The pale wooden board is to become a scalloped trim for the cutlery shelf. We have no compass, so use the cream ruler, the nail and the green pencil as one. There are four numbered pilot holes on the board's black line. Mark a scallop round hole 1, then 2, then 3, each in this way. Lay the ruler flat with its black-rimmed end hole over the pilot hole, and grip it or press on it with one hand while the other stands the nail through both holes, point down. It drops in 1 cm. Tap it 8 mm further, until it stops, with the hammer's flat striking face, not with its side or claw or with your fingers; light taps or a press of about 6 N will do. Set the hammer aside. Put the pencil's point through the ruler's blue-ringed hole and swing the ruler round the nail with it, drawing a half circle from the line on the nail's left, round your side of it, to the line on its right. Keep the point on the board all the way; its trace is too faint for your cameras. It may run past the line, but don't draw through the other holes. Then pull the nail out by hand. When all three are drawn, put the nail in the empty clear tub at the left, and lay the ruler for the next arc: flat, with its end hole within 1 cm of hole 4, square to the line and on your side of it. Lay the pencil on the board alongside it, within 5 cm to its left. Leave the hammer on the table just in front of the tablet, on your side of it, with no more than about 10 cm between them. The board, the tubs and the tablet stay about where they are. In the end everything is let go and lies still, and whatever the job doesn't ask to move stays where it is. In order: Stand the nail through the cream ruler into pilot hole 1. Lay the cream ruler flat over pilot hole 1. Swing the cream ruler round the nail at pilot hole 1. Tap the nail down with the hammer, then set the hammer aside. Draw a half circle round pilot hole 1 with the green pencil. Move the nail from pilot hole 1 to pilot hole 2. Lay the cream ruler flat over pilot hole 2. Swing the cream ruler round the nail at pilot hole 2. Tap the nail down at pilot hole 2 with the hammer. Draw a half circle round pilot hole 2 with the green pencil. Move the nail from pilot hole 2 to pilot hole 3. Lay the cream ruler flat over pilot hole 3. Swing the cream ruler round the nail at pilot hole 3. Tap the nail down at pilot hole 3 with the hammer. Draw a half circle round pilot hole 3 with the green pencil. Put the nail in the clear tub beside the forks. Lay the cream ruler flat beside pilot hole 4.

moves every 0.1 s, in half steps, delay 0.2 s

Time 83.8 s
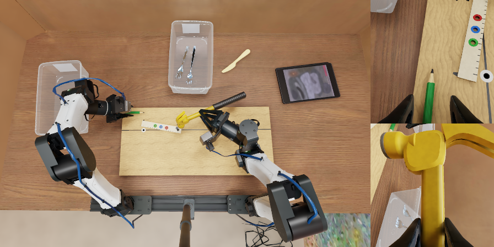C578 R510690302418516555495402520023 L443715308570571508509503400035

R483472498512490503490
R483472498512490503490
R485472496512490503490
R488476497510490503490
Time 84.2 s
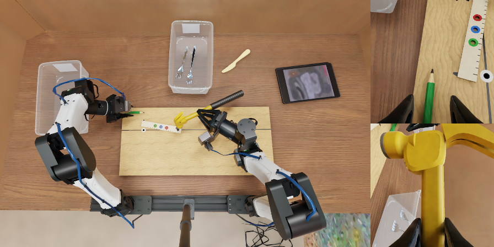C578 R510689302418515555494402519023 L443715308570571508509503400035

R492486496506494501490
R495494496
R497496500
hold
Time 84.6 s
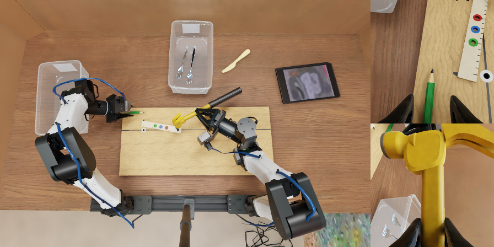C578 R508686302416512552495401514023 L443715308570571508509503400035

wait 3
R502510503 L497510502501502502500
R504520505499500498490 L495520504
R502550506496496498490 L492540506502504503500
R502574506492494496490 L490558507501506502500
